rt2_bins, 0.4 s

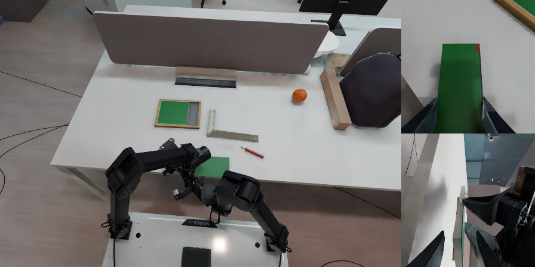R 252 96 52, 67 74 -5, 3 4 100, 39. L 303 141 56, 44 51 -74, 77 -64 1, 52. Camera -101 -7 934, 53 3 -85, 7 -100 1

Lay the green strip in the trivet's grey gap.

0 122 120 129 127 129 128 138 136 137 129 129 127 127 151
